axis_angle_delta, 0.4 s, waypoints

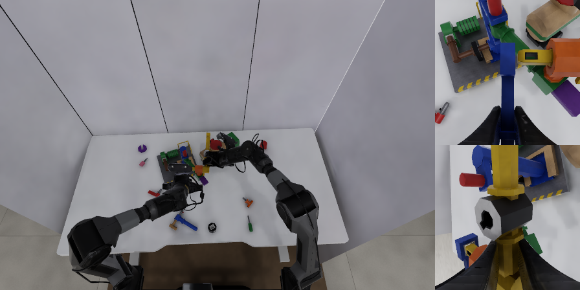R 396 25 201, 15 74 -66, 12 -67 -73, 16. L 316 112 183, 63 3 -78, -1 -100 -4, 11. Camera -105 -28 1071, 56 1 -83, 2 -100 -1

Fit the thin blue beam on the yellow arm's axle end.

right position: 0.0 -0.1 -0.1; rotation: -0.89 0.09 -0.45 0.2; gripper: 0.0
left position: 0.2 -1.3 0.2; rotation: -0.66 -0.69 -0.30 1.3; gripper: 0.0
